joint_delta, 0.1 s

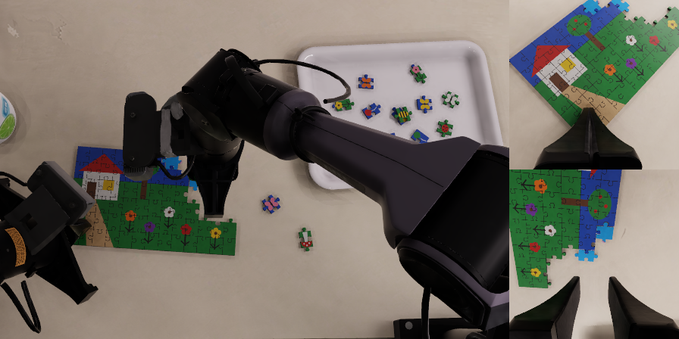R joints 52 117 -72 3 52 -44, 230 -12 56, 2 1 -100, 100 4 2, 29. L joints -50 84 -7 0 -14 0, 148 137 15, 33 -41 -85, -74 -67 3, 0. Camera -6 4 836, 28 -9 -96, 2 -100 9

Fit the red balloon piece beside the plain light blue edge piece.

R442475544494494395495 L502505503498511502500
